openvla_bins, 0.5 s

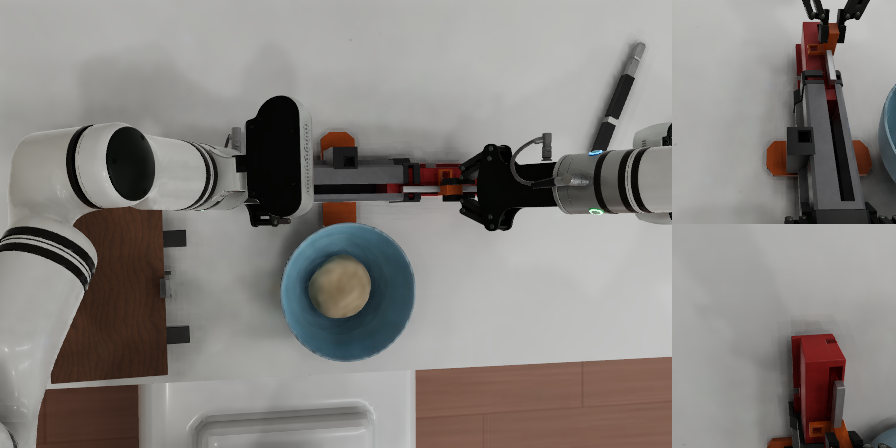R 131 -37 816, -67 1 74, 2 100 1, 11. L -55 -43 816, 34 -2 94, 2 100 1, 44. Camera 854, 22 1 -98

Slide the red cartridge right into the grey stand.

86 129 119 128 128 128 0 128 128 128 128 128 128 0
